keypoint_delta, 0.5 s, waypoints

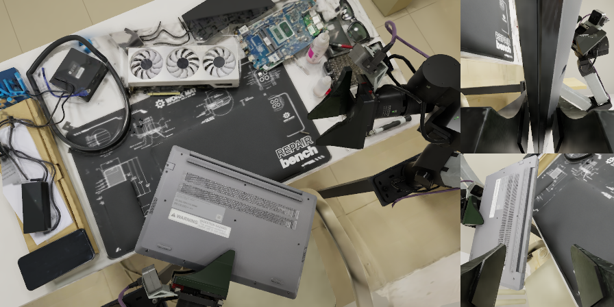R 171 589 169, -99 11 -9, 0 61 79, 77. L -9 642 -78, 28 8 96, 23 -97 1, 21. Camera 812, 0 98 19, 100 0 0

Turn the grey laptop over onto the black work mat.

R491506527523466467493500444 L489464479515507492533467492
